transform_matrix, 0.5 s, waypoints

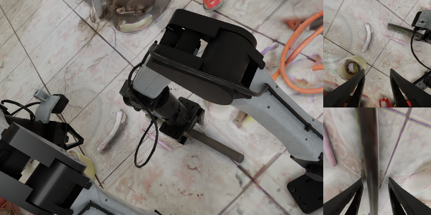R 272 58 14, 4 0 -100, 52 -85 2, 54. L 328 311 188, 21 -19 -96, -64 -77 2, 55. Camera -215 -79 702, 66 20 -73, -30 -82 -49
right matrix: 0.853 0.520 0.041 0.272 0.520 -0.854 0.003 0.058 0.036 0.019 -0.999 0.014; gripper: 0.054
left matrix: 0.740 -0.639 0.209 0.328 -0.609 -0.769 -0.193 0.311 0.285 0.015 -0.959 0.188; gripper: 0.055

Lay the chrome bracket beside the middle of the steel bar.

right matrix: 0.863 0.505 0.007 0.262 0.505 -0.863 -0.006 0.049 0.004 0.009 -1.000 0.060; gripper: 0.053
left matrix: 0.694 -0.717 0.066 0.396 -0.713 -0.697 -0.077 0.288 0.101 0.006 -0.995 0.103; gripper: 0.054
